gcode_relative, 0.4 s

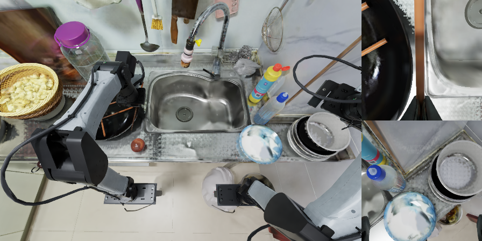R 217 -394 334, 45 -33 -83, -60 -80 0, 98. L 345 210 142, 18 2 -98, -3 -100 -3, 6. Camera 4 8 709, 42 2 -91, 1 -100 -2

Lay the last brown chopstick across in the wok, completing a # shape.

T1 G91 G1 X0.0 Y0.0 Z0.0 A0.0 B-0.1 C-0.1 S98.2
T2 G91 G1 X12.5 Y54.9 Z-11.4 A-0.4 B-3.1 C10.6 S0.0
